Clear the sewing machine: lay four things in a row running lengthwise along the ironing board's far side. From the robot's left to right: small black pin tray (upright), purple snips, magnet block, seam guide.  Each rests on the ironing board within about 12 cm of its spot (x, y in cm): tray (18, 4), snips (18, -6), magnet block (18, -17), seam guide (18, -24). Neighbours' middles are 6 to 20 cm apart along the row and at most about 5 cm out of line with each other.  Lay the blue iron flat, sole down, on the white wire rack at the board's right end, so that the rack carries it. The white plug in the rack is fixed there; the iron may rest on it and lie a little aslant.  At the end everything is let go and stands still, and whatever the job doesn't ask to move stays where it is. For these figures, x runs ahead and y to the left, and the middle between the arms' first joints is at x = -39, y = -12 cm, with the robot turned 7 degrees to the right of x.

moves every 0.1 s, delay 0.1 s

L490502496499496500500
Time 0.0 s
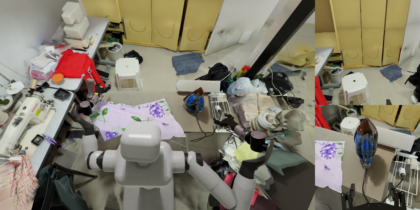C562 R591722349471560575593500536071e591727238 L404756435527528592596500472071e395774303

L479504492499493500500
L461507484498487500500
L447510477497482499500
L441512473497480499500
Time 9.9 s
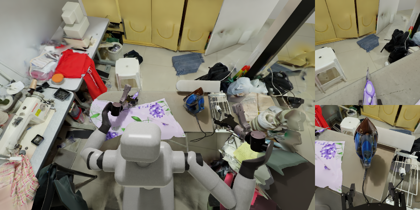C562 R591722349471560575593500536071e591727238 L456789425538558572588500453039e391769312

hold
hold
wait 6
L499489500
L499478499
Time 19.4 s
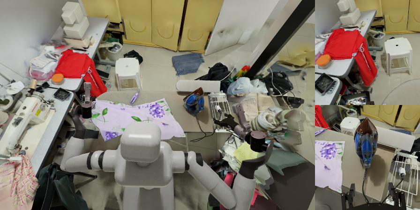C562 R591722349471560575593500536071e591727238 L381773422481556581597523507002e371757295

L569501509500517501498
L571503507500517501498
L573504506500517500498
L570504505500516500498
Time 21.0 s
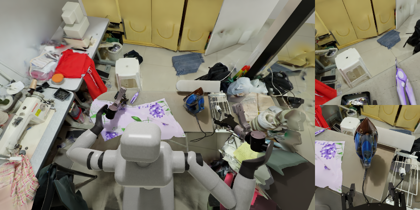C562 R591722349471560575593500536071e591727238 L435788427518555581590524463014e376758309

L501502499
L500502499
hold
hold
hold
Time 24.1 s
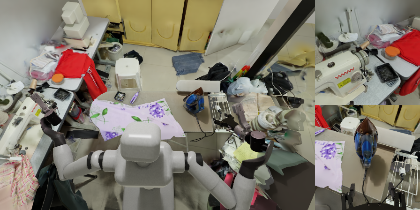C562 R591722349471560575593500536071e591727238 L300766390439555557569499573069e370755283

L444495459499487498500
L445495459499487499500
L447496460499488499500e488483497
L456496467499490499500e488482497
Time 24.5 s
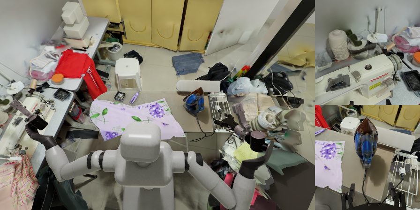C562 R591722349471560575593500536071e591727238 L281765375432557546556499583069e367752283

L463495472499491499500
L474497481499494499500
L482497487500496499500
L491497494
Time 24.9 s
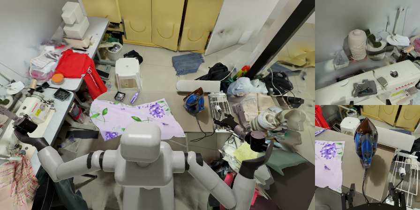C562 R591722349471560575593500536071e591727238 L266764365428559537546500589069e364747282

L497497498
L499498501
L499498501
L500498501
L500498501
hold
L491504505
L483510509
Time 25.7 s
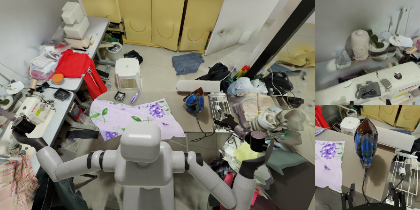C562 R591722349471560575593500536071e591727238 L265764365428559537546500589069e363745283

L480514509
L480515508
L483514507
L486513505
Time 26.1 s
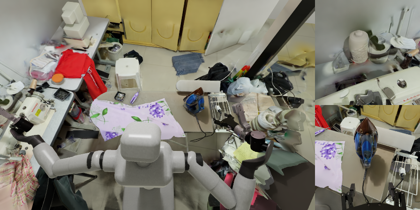C562 R591722349471560575593500536071e591727238 L257769369428559538546499589069e360740288

L489512505
L490511504
L494507502499499500478
L498502500499499500478
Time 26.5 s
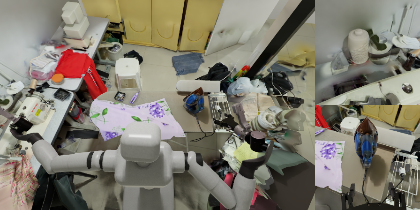C562 R591722349471560575593500536071e591727238 L253774371428559537545500589065e359737292

L500500500500500500483
L500500499500500500483
L500500499500500500483
hold
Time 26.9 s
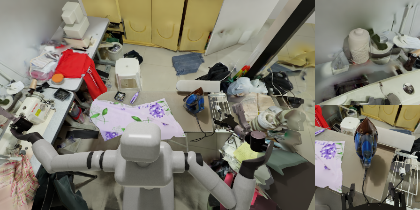C562 R591722349471560575593500536071e591727238 L253774371428559537545500589065e358737292

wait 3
L503490500
L505479499
L515475504
L524477509500501501490
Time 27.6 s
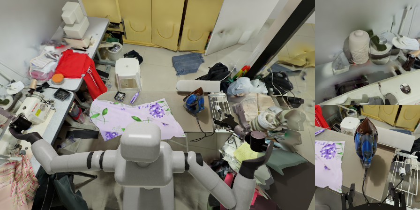C562 R591722349471560575593500536071e591727238 L256767371428559536545501589065e359738291

L539490518501503500490
L548499523501504500490
L557503529501505500490
L561502532500505500490
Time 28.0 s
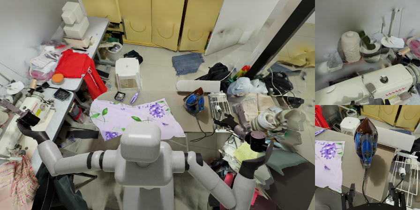C562 R591722349471560575593500536071e591727238 L274765378429559539548501588065e363746290

L564502534501506500490
L564502534501506500490
L564502533500505499490
L565501535501505499490
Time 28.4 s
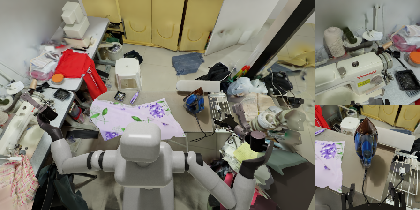C562 R591722349471560575593500536071e591727238 L299766391432559543554501584065e370755293

L565500535501506500490
L566502534501506500490
L566501533501506499490
L566501532501507499490e528518525
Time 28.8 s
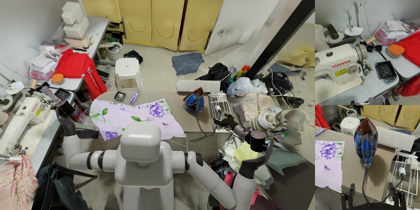C562 R591722349471560575593500536071e591727238 L322767401434559547559501581065e376761300

L566501530501507500490e531519524
L569503529501508499490
L569502527501509499490
L568501525501509500490
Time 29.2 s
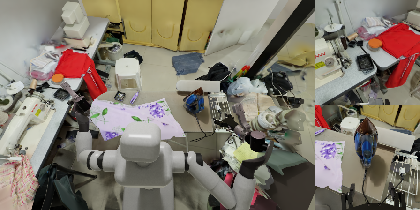C562 R591722349471560575593500536071e591727238 L351768413439558554567501574065e391769309

L571503524500510499490
L572504523500510498490e546512516
L572503521501511498490
L571503519501512499490
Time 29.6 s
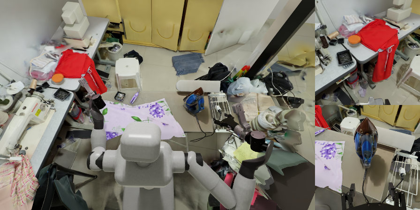C562 R591722349471560575593500536071e591727238 L379769422448559562577500564065e407774315

L570503516500513500490
L571504514500513500490e533505504
L572504512500514500490e533504501
L575506511500515499490
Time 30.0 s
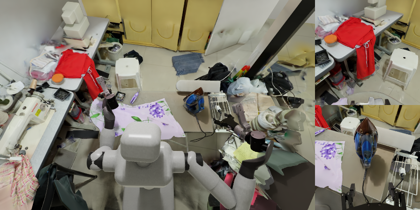C562 R591722349471560575593500536071e591727238 L404771427458559569586501552065e416776317

L571505508500516500490
L572505507500516500490
L571505506500516500490
L572505506500517500490
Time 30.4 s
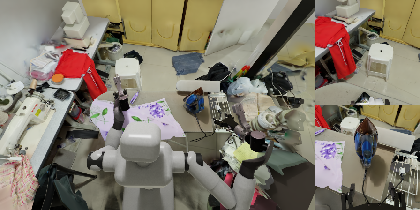C562 R591722349471560575593500536071e591727238 L437774430477559577596500528065e423776318

L571504505501516500490
L572504505501516500490
L569505504500516500490
L564504504500515500490
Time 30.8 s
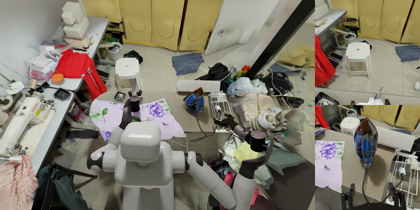C562 R591722349471560575593500536071e591727238 L462776431493559580600500508065e427775320

L552511504500512500490
L543519503501509500490
L524525502500505501490e488495509
L511526500e484496506
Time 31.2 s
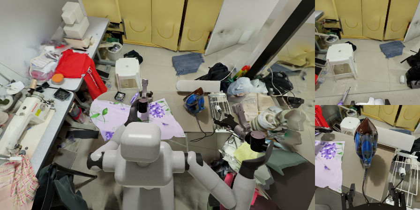C562 R591722349471560575593500536071e591727238 L484784432508559580600498491065e428772324

L498519502
L501515501
L500508500501501500514
L500504499500501500506
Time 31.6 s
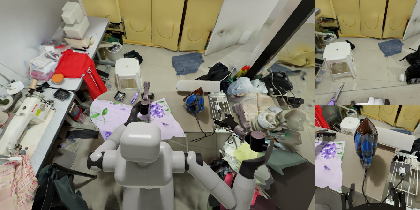C562 R591722349471560575593500536071e591727238 L483789433507559581600500492065e425772326

hold
hold
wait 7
L500488500
L500476499
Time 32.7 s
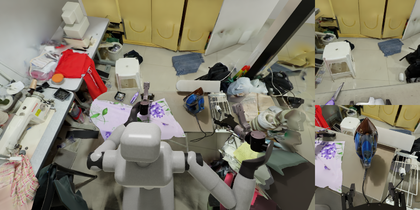C562 R591722349471560575593500536071e591727238 L483789432507560580600501491069e424772325

L487467501502497500500
L473468501502494500500
L452479502502490499495
L436490503502488500495e477504491
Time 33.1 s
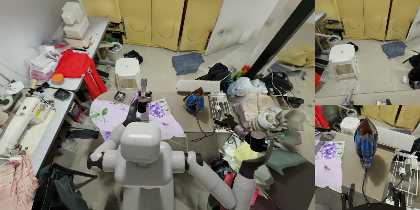C562 R591722349471560575593500536071e591727238 L475778432503558582600500497069e424772326

L427496503501487501493e475504489
L428494503502486501495
L428494502502486500493
L428494502502486500495
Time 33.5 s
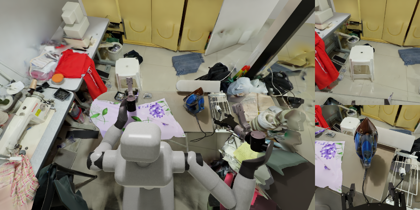C562 R591722349471560575593500536071e591727238 L444775434485556582599501517061e414773321

L426494501502486501492
L427494500502486501494e492503490
L426494498502486500492e496504490
L429496495501486499495
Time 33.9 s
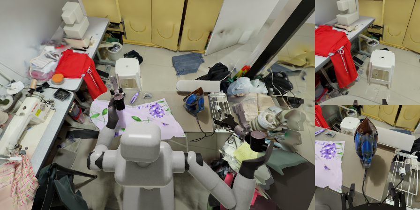C562 R591722349471560575593500536071e591727238 L418772435471553579594501534053e409773318

L428495491501486500493
L428495489501486500495
L428496486500486500494
L428496484500486500500e492499495
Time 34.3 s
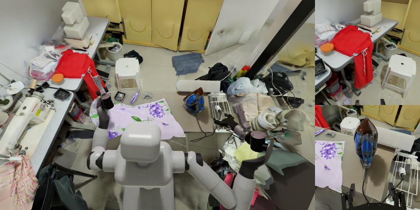C562 R591722349471560575593500536071e591727238 L386770431455552572585500553045e404773315

L428496481500486500500e494500495
L431497479500486499500
L431496476500487499500
L431496475500487499500
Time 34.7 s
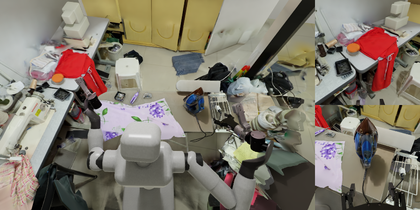C562 R591722349471560575593500536071e591727238 L358768423442553562573499568043e399772314

L431497472499487500500
L433497471499487499500
L433497469499487499500e487493499
L434497469499487499500
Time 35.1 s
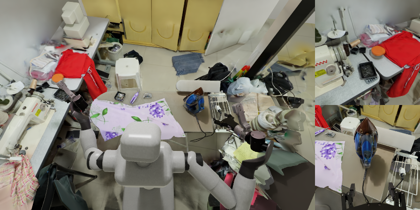C562 R591722349471560575593500536071e591727238 L330767412433554550560500580043e392769312

L436496467500487499500
L436495466500487499500
L435495465499487499500
L436495465499487498500
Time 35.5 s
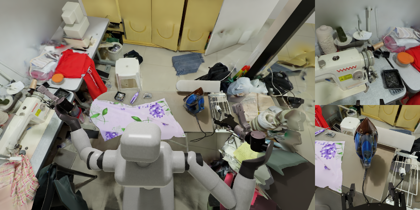C562 R591722349471560575593500536071e591727238 L304766399426556537544500590043e385764312

L437495465500487499500
L438495466500488499500
L447496470499490499500
L455495474499491499500
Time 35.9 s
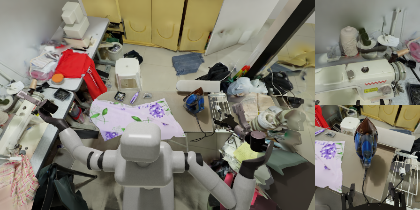C562 R591722349471560575593500536071e591727238 L280765386422558524529500596043e377757313

L469497483500493499500
L478497488500495500500
L490498495
L496498498
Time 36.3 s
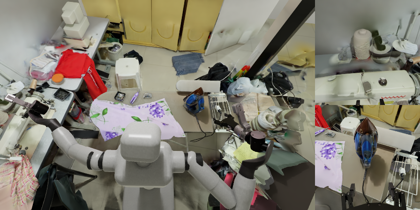C562 R591722349471560575593500536071e591727238 L271764381421559518523500597043e372752313

hold
hold
hold
hold
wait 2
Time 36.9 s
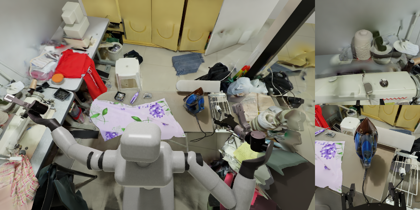C562 R591722349471560575593500536071e591727238 L270764381421559518522500597043e372751314

hold
L491505502500499500500
L482511504500498500500
L479514504500497500500
L479514504500497500500
L482514503
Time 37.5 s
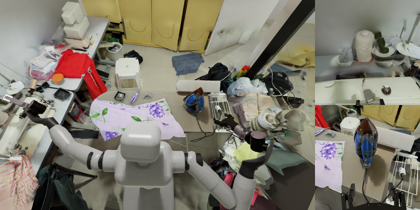C562 R591722349471560575593500536071e591727238 L262769383420558516519500598043e370746317

L485513502
L488512501
L490511501
L495506500500499499464
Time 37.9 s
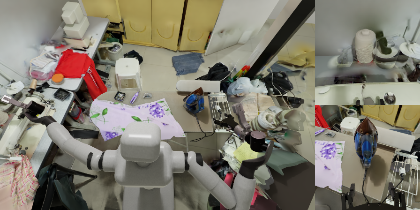C562 R591722349471560575593500536071e591727238 L257774384420558515519500598043e368741320

L499502500500499499464
L500499500500500500476
L500500500500500500486
L500500500500500500486
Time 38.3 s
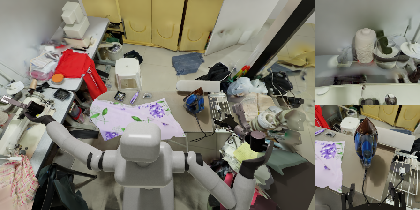C562 R591722349471560575593500536071e591727238 L257774384420559515518500598022e368739321

L500501499500500500486
hold
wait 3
L503489500
L506478500
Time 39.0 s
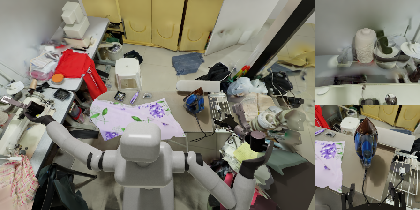C562 R591722349471560575593500536071e591727238 L257773384421559515518500598022e368740320

L516476505500503500490
L525479510500505500490
L539490518500508501490
L549499523500511500490
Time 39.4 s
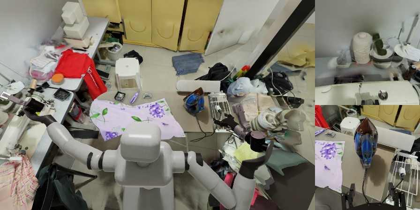C562 R591722349471560575593500536071e591727238 L267764387421558520524500597022e371746318

L559506527499513500490
L562504529500513500490
L565504530500514500490
L564503529500514500490
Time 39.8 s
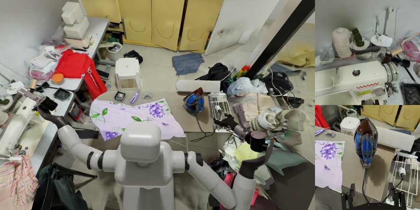C562 R591722349471560575593500536071e591727238 L292765399427559534542500591022e378757315

L565504529500514500490
L566503530500514500490
L566504531500515500490
L566503530500515500490e512510498
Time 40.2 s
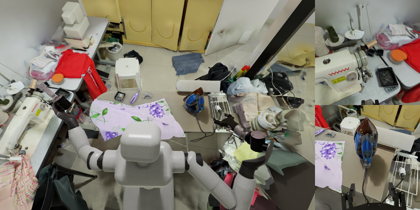C562 R591722349471560575593500536071e591727238 L318765410435558548559500581022e386764314

L567504528500514500490e510508498
L566503527499514501490
L568504526500515500490
L569503525500515500490
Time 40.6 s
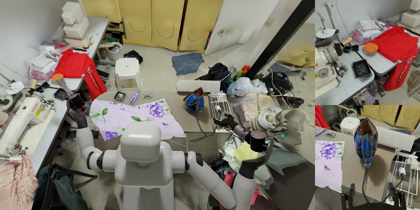C562 R591722349471560575593500536071e591727238 L345767421446558560574500567022e391768314

L569503523500515500490
L570504521500515499490e507503503
L571503519500516500490e504501503
L569502517500515501490
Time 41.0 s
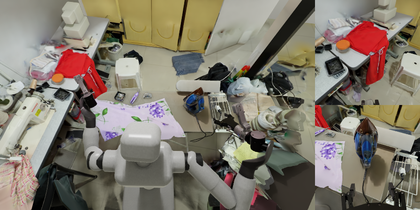C562 R591722349471560575593500536071e591727238 L369768428458559569585500552022e395770315

L570502516500515500490
L572503514500516500490
L572503512500516500490e504498507
L572504510500516500490e502497508
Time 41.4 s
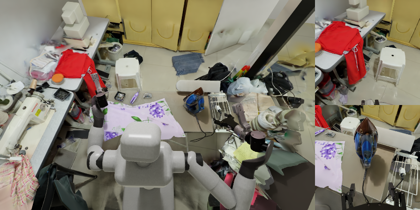C562 R591722349471560575593500536071e591727238 L402770434477559577596500529022e399770318

L571503507501515501490
L571503505501515500490
L574504503500516499490
L572504502500516500490e505494514
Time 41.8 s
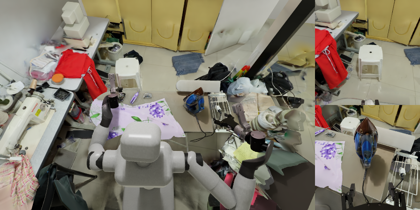C562 R591722349471560575593500536071e591727238 L430772436494559581600500508022e402769321

L572504500500516500490e504492515
L570504498500516501490
L571504498500515500490
L573505498500515500490
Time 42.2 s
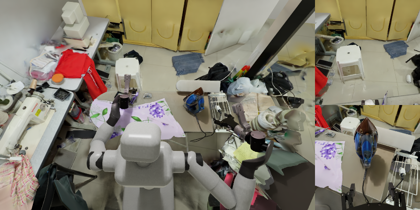C562 R591722349471560575593500536071e591727238 L459774435512559580599500486022e406767327

L573505497501516500490
L572504497501516500490e515488521
L568504497500515500490e516486522
L565503498500514501490
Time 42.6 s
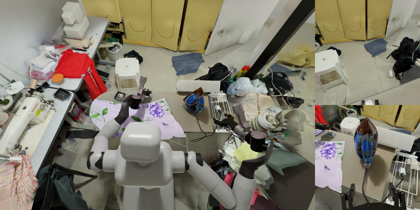C562 R591722349471560575593500536071e591727238 L488777434530559575593499464022e413764334

L554511498501511501490
L544518498501509500490
L525526498500506501490
L511527500
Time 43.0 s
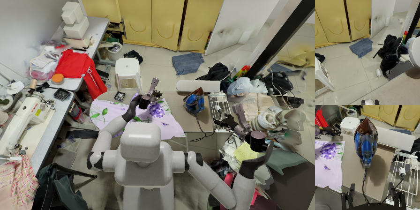C562 R591722349471560575593500536071e591727238 L506783433539558571588500452021e418761338

L503522500
L501517499
L501509499499500500519
L501504499499500500519
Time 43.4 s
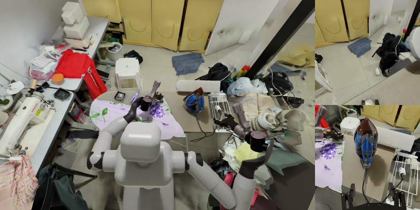C562 R591722349471560575593500536071e591727238 L506789433539558571588500452023e418762338

L501501499500500500515
hold
hold
hold
